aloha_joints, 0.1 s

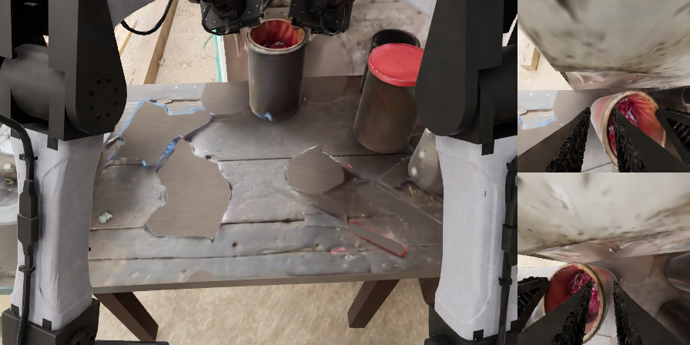R joints 15 124 114 -40 -3 21, 553 -72 178, 60 22 -77, -1 -96 -27, 31. L joints -19 126 117 -40 0 -25, 554 39 178, 61 -21 -76, 0 -96 27, 32. Camera -85 -8 548, 62 3 -79, 3 -100 -1
[-0.334, 2.206, 2.046, -0.702, 0.002, -0.436, 0.34, 0.259, 2.169, 1.991, -0.701, -0.055, 0.372, 0.33]

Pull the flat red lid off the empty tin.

[-0.358, 2.141, 2.011, -0.773, -0.015, -0.454, 0.33, 0.271, 2.105, 1.969, -0.778, -0.039, 0.373, 0.34]
